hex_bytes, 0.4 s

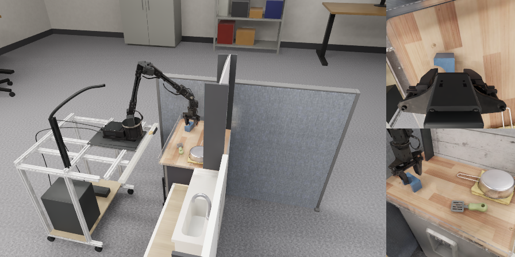R -14 784 1240, 1 100 0, 90 -1 -43, 38. Camera 821, 0 55 84, 100 0 0

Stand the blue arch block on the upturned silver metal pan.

8128167757E6836815FFF
